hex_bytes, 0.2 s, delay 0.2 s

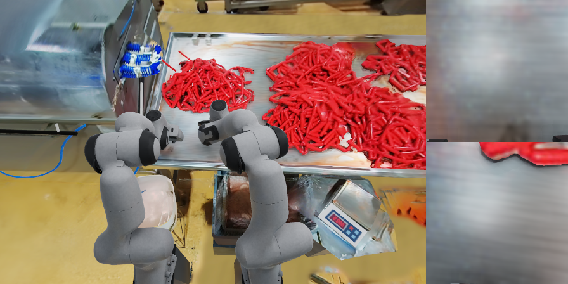R 3 1170 785, -2 99 15, 100 1 6, 27. L -278 1179 731, 2 99 13, 100 -1 -4, 64. Camera 1242, -2 85 52, 100 2 0

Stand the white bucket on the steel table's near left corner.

60C6D07D780E7787DF7C85BD6F67EF8077757BA282
